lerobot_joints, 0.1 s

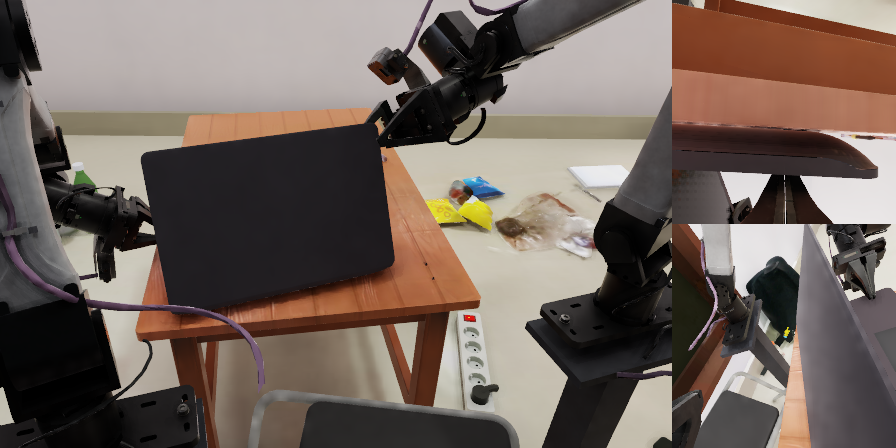R joints 21 85 50 -24 -68 -31, 225 -54 198, -16 94 -31, 91 2 -41, 90. L joints 10 123 67 -46 57 -81, 334 226 32, 3 -85 -53, 99 9 -7, 0. Camera -354 182 465, 80 -26 -54, -30 -95 1
{"right_j1.pos": 21.2, "right_j2.pos": 85.0, "right_j3.pos": 50.5, "right_j4.pos": -24.1, "right_j5.pos": -68.4, "right_j6.pos": -30.9, "right_grip.pos": 100, "left_j1.pos": 10.2, "left_j2.pos": 122.7, "left_j3.pos": 66.8, "left_j4.pos": -46.3, "left_j5.pos": 57.3, "left_j6.pos": -80.6, "left_grip.pos": 0}

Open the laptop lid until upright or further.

{"right_j1.pos": 25.4, "right_j2.pos": 70.9, "right_j3.pos": 37.3, "right_j4.pos": -15.4, "right_j5.pos": -63.9, "right_j6.pos": -35.4, "right_grip.pos": 100, "left_j1.pos": 10.4, "left_j2.pos": 123.1, "left_j3.pos": 66.6, "left_j4.pos": -43.1, "left_j5.pos": 54.4, "left_j6.pos": -81.2, "left_grip.pos": 0}
